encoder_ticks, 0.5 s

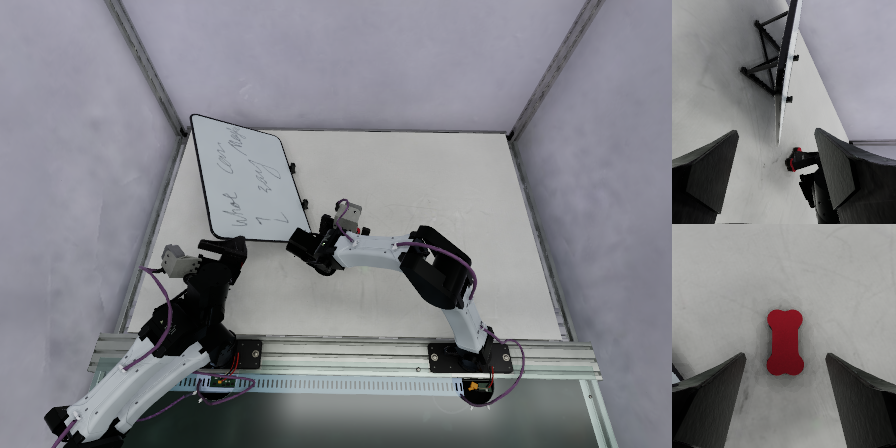R joints 62 120 83 -42 61 77, 307 -6 54, 81 -33 -48, -37 -93 2, 77. L joints -42 13 25 -39 -48 -78, 202 268 180, 94 16 -31, 35 -49 80, 73. Camera -173 23 949, 50 0 -86, 1 -100 0
2752,3417,2989,1567,2746,2927,77,1572,2194,2327,1609,1498,1161,73

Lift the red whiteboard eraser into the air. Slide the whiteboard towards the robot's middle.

2749,3459,2937,1662,2747,2923,76,1878,2257,2205,1949,1857,1383,72
